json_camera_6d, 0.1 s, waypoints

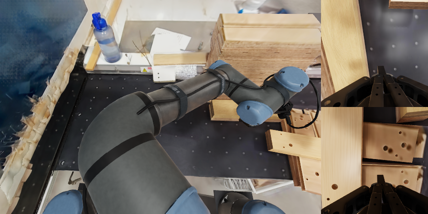R 776 98 645, -4 44 90, 13 -89 44, 0. L 378 59 674, 6 45 89, -13 89 -44, 0. Camera 742, -1 -49 -87
{"right": {"position": [0.776, 0.098, 0.645], "rotation": [-0.991, -0.134, 0.018, 0.128, -0.890, 0.438], "gripper": 0.000}, "left": {"position": [0.378, 0.059, 0.674], "rotation": [0.990, 0.090, -0.112, -0.131, 0.889, -0.439], "gripper": 0.000}}

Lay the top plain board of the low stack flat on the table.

{"right": {"position": [0.761, 0.084, 0.654], "rotation": [-0.988, -0.148, 0.032, 0.147, -0.883, 0.447], "gripper": 0.000}, "left": {"position": [0.362, 0.049, 0.680], "rotation": [0.992, 0.078, -0.103, -0.115, 0.895, -0.432], "gripper": 0.000}}
